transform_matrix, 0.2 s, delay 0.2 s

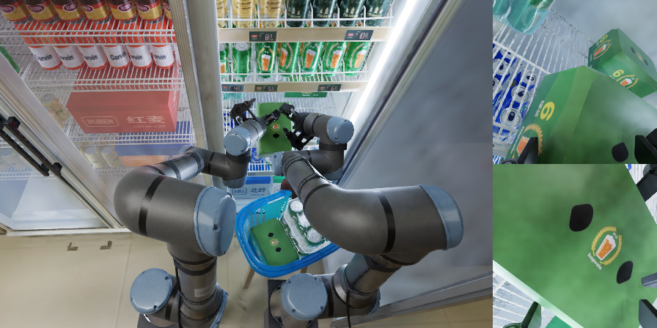R 618 -186 144, 68 40 -62, 25 67 70, 88. L 606 -105 142, 77 -32 -55, 15 -75 64, 88. Camera -135 -36 984, 54 0 -84, 3 -100 2
right matrix: -0.690 0.248 0.681 0.618 0.632 0.665 0.398 -0.186 -0.354 0.704 -0.615 0.144; gripper: 0.088
left matrix: 0.619 0.149 0.771 0.606 0.576 -0.753 -0.317 -0.105 0.533 0.641 -0.552 0.142; gripper: 0.088

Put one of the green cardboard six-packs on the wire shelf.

right matrix: -0.681 0.161 0.715 0.650 0.612 0.661 0.434 -0.175 -0.403 0.732 -0.549 0.147
left matrix: 0.561 0.095 0.822 0.637 0.597 -0.735 -0.322 -0.107 0.574 0.671 -0.469 0.145; gripper: 0.087
